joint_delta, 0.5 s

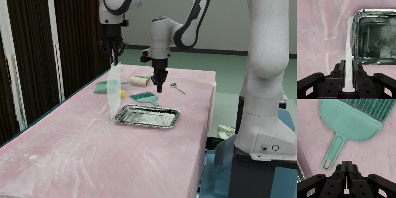R joints 1 14 21 -141 -11 153 1, 441 -59 75, 0 0 -100, -25 -97 0, 2. L joints -3 9 -6 -115 -1 124 33, 579 151 256, 1 -4 -100, -100 -6 -1, 9. Camera 76 1252 582, 28 -88 -38, -95 -30 -1

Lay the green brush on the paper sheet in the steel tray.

R567569435562489509764536 L484507485448534548449491
